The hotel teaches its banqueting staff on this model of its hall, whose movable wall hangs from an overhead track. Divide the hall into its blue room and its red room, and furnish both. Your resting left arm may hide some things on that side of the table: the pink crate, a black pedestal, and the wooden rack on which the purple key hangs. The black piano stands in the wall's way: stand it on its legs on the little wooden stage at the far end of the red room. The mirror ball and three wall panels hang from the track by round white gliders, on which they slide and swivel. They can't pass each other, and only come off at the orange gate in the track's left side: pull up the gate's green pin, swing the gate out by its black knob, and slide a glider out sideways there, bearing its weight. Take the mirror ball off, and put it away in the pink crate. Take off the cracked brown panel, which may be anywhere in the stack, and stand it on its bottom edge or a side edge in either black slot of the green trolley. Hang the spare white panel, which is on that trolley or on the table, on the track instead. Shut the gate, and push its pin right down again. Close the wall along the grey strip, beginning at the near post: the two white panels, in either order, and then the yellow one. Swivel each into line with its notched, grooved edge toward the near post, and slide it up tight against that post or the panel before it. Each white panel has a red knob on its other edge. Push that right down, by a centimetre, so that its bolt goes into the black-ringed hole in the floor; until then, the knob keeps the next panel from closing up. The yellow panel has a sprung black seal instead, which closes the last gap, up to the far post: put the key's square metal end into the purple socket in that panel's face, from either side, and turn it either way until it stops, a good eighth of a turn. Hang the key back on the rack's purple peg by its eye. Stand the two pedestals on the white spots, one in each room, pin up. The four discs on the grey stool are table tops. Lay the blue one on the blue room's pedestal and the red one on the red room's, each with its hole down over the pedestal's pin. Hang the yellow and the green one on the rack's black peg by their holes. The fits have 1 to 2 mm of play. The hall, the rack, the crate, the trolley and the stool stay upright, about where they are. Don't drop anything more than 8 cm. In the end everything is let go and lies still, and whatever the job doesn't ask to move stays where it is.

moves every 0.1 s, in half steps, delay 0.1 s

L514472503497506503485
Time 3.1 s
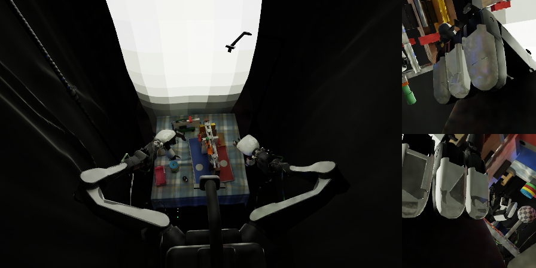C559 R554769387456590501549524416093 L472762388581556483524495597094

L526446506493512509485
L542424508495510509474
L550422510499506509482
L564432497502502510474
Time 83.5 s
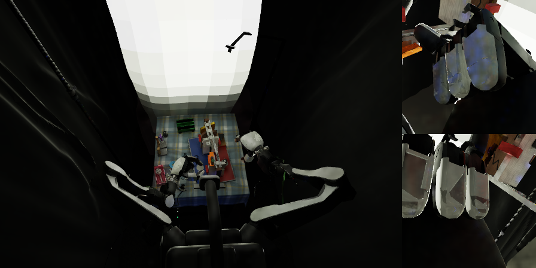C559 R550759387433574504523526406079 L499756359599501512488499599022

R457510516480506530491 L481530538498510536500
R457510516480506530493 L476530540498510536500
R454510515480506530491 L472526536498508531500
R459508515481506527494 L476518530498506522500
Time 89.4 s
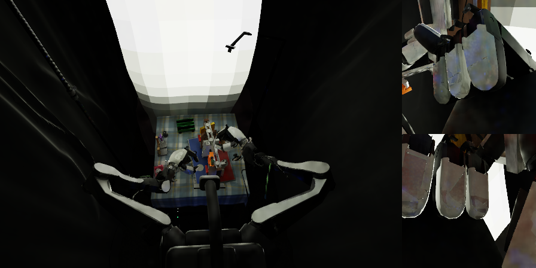C559 R520753392401514491509500400011 L493765368594534501499500600022

R515500453501480497493
R513502458501484497493
R511502469501490497493
R519500483502498499493
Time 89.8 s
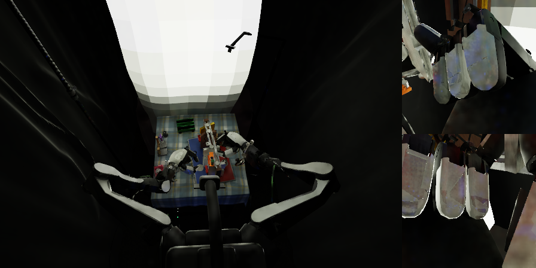C559 R519754381404514475525499403011 L493765368594534501499500600022

R527498497503504501493
R529500507504506498493
R528500510503508497493
R526498504504508498493
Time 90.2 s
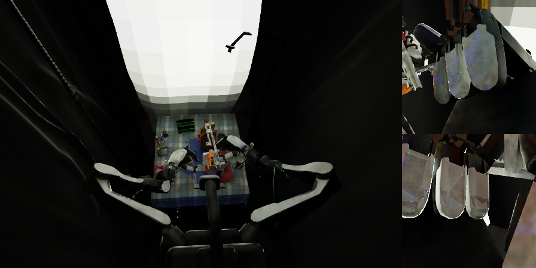C559 R519753377405512473527499404011 L493765368594534501499500600022

R525500503504506498493
R522500502503506497493
R520500496503504497493
R519500494
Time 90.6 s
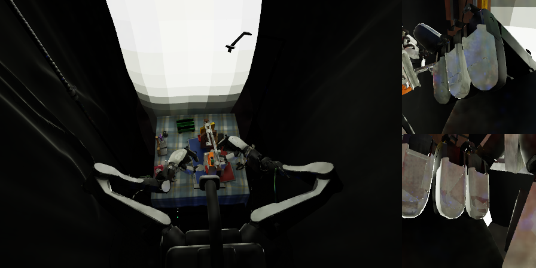C559 R521753377404512475525499403011 L493765368594534501499500600022

R516500496
R511500500
R509502501
R508502503
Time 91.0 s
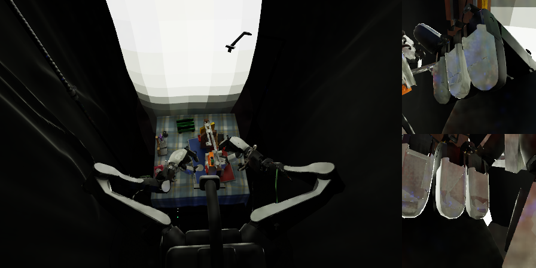C559 R522753376404513476524499403011 L493765368594534501499500600022

R508502503
R508502503
R507502501
R506502504
R506500504
R503502503
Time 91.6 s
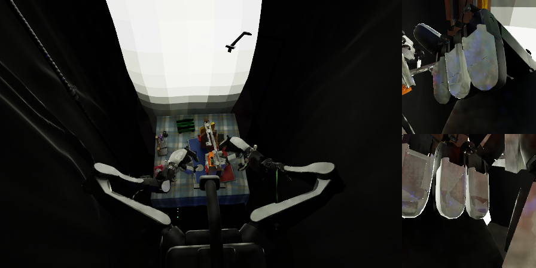C559 R523753376404513476524500403011 L493765368594534501499500600022

R503502503
R503500503
R503500503
R503500503
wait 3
R501500513
R500500520
R499500518
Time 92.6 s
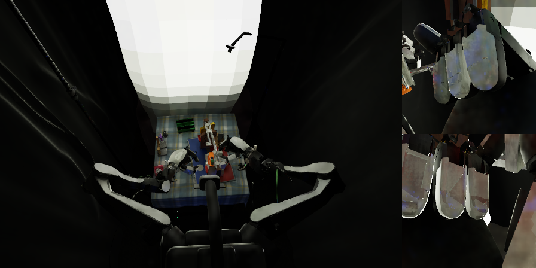C559 R523753376404513475525499403011 L493765368594534501499500600022

R501500508
R504500500
R504498494
R505498491
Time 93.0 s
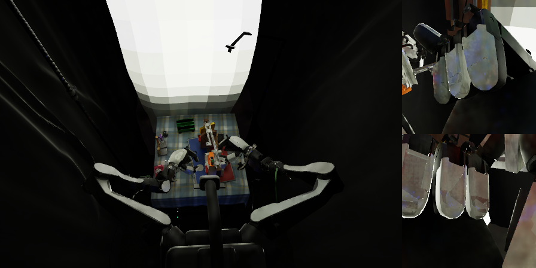C559 R522753377404513475526500403011 L493765368594534501499500600022

R507498491
R506500489
R504500494
hold
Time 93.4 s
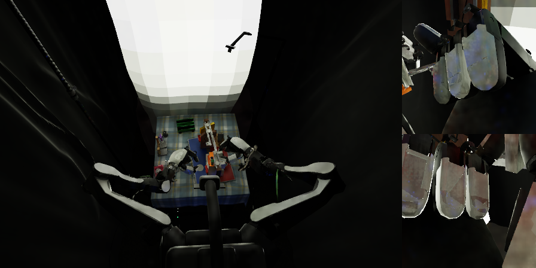C559 R523753375404513475525500403011 L493765368594534501499500600022

hold
hold
R503500497507498501493
R502502495516496502493
R500502496519496503493
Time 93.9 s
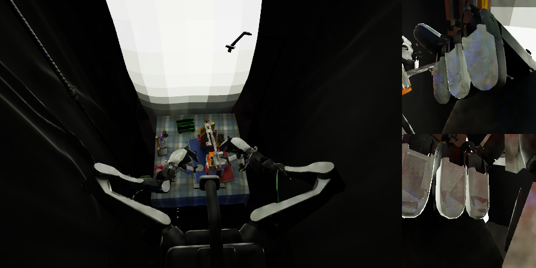C559 R524753374404514475526503403011 L493765368594534501499500600022

R498500494515496505493
R498498496508496503518
R499500498505498502518
R498500501503500501514
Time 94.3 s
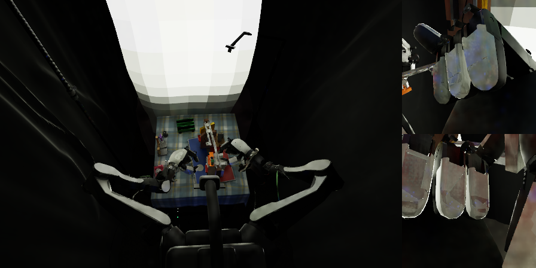C559 R524753373404514474528511405013 L493765368594534501499500600022

R498502501500500500509
R500504500499500498507
R500504500499500498506
R500504500499500498505
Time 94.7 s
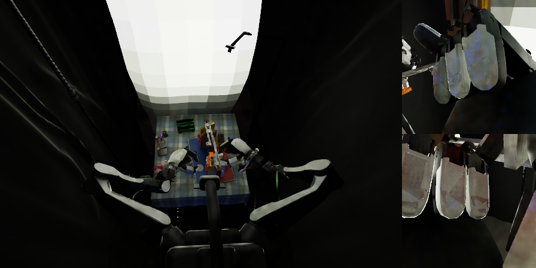C559 R523752373404513474528512405018 L493765368594534501499500600022

R500502500500500500505
R500502500500500500505
R500500500500500500505
hold
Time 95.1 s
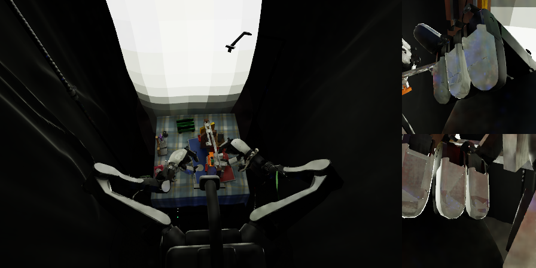C559 R523753373404513474528512405019 L493765368594534501499500600022

hold
R520496507 L511484515499488498500
R541492515 L521468530501476497500
R556496520503502492508 L529448544503470492505
R561498522507502486508 L537444547504472488505
R547498515505502487507 L529456538504480490505
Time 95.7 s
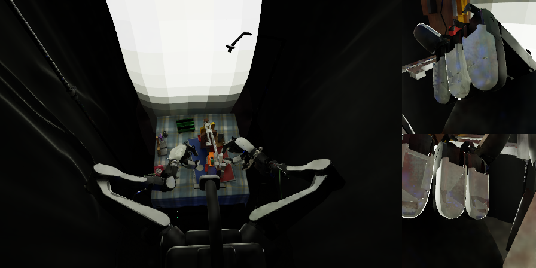C559 R531752375405516473529511405021 L494759377592534521478500598022

R535502511508502482515 L517462545506480489506
R528504505508502477514 L504468557504476488506
R525506503507502475512 L497468566504476488505
R528504504510502472517 L495474565505478487505
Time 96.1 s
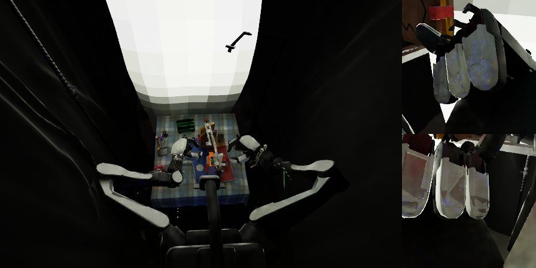C559 R537754377407529476529513405029 L496754385590528533466500594024

R532506504512502467516 L493482561507480486505
R539506505513502464522 L497494538505488491505
R542506506512502462518 L502500514
R542506506511502463522
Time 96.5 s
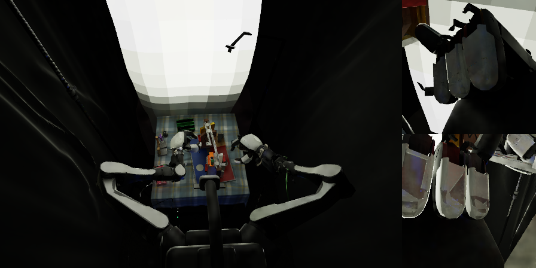C559 R543756378417551480531514406043 L494751395588521544456499590025

R539506505511502465518
R542506506511502465523
R538506503509502466518
R525502503507502480514
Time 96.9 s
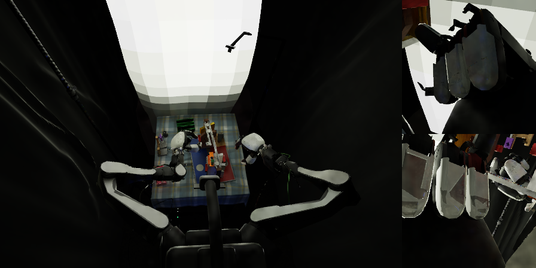C559 R552758380436575487535514407063 L494751394588520543456500590025

R520500500505502485518
R520502502504502483516
R520502502504502483512
R516500502503500486508
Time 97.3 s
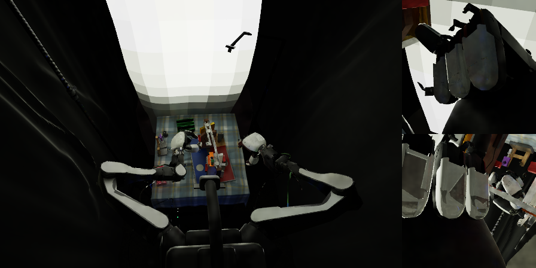C559 R555759381443582490535513407074 L494751395588520543456500590025

R511500500502500490506
R512498502503500492510
R513500501502500490509
R516500502504500488508
